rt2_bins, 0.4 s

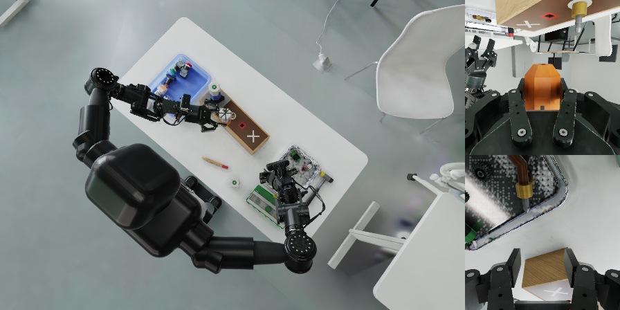R 374 -234 95, 27 36 -89, -83 56 -2, 52. L 396 52 188, 57 -79 -24, 81 58 -1, 49. Camera 143 -203 1316, 14 11 -98, 65 -76 0

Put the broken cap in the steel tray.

0 126 158 148 141 117 118 103 128 128 128 128 128 128 238
